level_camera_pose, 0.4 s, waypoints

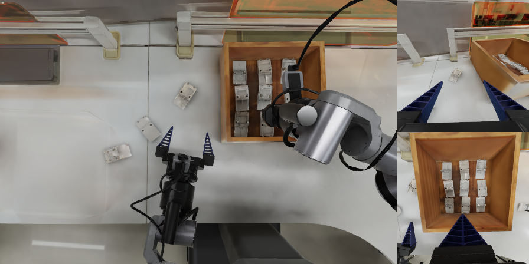R 234 763 91, -1 96 26, 100 1 2, 0. L -10 832 40, 17 27 95, 98 0 -17, 103. Camera 952, 2 100 5, 100 -2 0
R558691273499596526600501502000 L497708260517527595598500483103

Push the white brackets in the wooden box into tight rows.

R551691273499598520600501502000
